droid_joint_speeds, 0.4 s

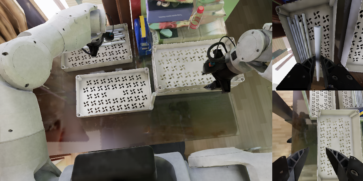R joints -92 45 71 -120 55 0 50, 287 -307 229, 1 26 -97, 100 -2 0, 47. L joints -21 -89 64 -65 -65 28 -43, 543 125 116, 16 17 -97, -99 8 -15, 12. Camera 96 -49 892, 27 1 -96, -11 -99 -4

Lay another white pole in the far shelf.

[0.00, 0.00, 0.00, 0.00, 0.00, 0.00, 0.00, 0.39, 0.23, -0.13, -0.02, 0.26, 0.06, 0.22, 0.05, 1.00]
